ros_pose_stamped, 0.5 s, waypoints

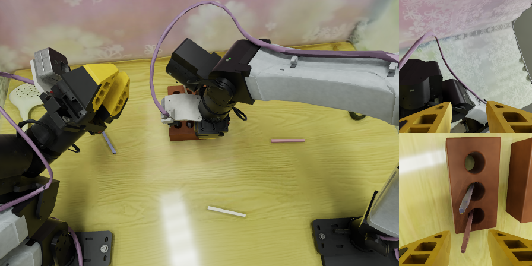R 249 7 79, 19 14 -97, 98 0 20, 33. L 206 144 307, 52 -77 37, -31 23 92, 30. Camera -44 45 634, 43 -4 -90, -5 -100 2
right_pose: {position: {x: 0.2491, y: 0.0073, z: 0.0786}, orientation: {x: 0.696, y: 0.708, z: 0.120, w: 0.019}}
right_gripper: {position: 0.0328}
left_pose: {position: {x: 0.2060, y: 0.1443, z: 0.3073}, orientation: {x: 0.546, y: 0.129, z: 0.293, w: 0.774}}
left_gripper: {position: 0.0298}

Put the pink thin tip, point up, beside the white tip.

right_pose: {position: {x: 0.2506, y: 0.0099, z: 0.0731}, orientation: {x: 0.696, y: 0.708, z: 0.115, w: 0.019}}
right_gripper: {position: 0.0000}
left_pose: {position: {x: 0.2061, y: 0.1443, z: 0.3073}, orientation: {x: 0.546, y: 0.129, z: 0.293, w: 0.774}}
left_gripper: {position: 0.0305}
